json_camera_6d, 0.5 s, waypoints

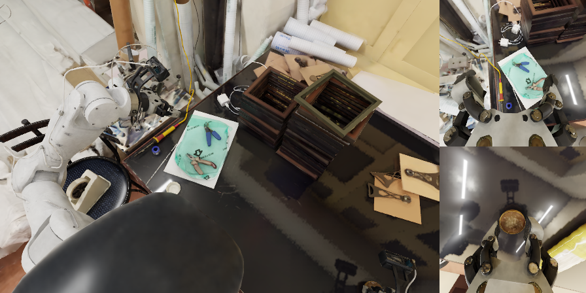R 449 425 690, 8 26 96, 94 29 -16, 52. L -146 -146 768, 64 -17 75, 63 67 -39, 120. Camera 836, 0 -49 -87
{"right": {"position": [0.449, 0.425, 0.690], "rotation": [0.319, -0.922, 0.218, 0.944, 0.289, -0.157], "gripper": 0.052}, "left": {"position": [-0.146, -0.146, 0.768], "rotation": [0.433, -0.723, -0.538, 0.631, 0.669, -0.392], "gripper": 0.120}}

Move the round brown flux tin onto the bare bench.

{"right": {"position": [0.448, 0.417, 0.661], "rotation": [0.318, -0.925, 0.210, 0.944, 0.288, -0.161], "gripper": 0.012}, "left": {"position": [-0.146, -0.146, 0.768], "rotation": [0.433, -0.723, -0.538, 0.631, 0.669, -0.392], "gripper": 0.120}}
